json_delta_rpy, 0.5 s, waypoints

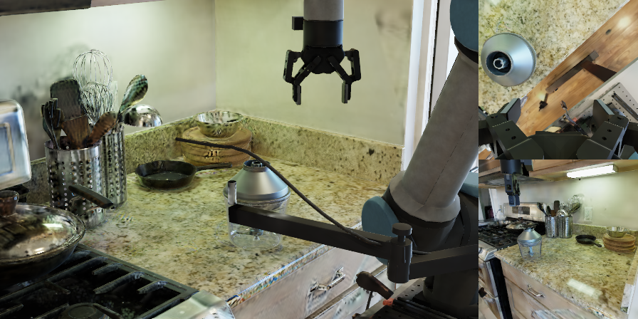R 325 5 303, -3 2 -100, -66 -75 0, 85. Camera -476 1146 620, 63 -71 -30, -75 -66 0

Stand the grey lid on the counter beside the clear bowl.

{"arm": {"position": {"x": 84.4, "y": 51.0, "z": -77.6}}}
